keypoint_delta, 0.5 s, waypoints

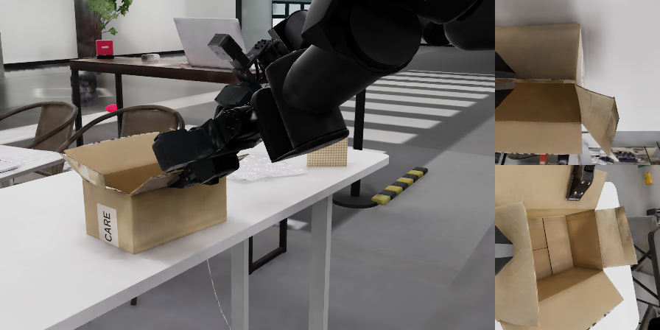R -74 226 1064, -59 67 -45, -61 1 79, 0. L -115 253 908, -60 56 57, -41 -83 38, 4. Camera 373, 0 25 97, 100 0 0

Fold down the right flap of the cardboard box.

R480512476500500499500500499 L500500500501503498498496502
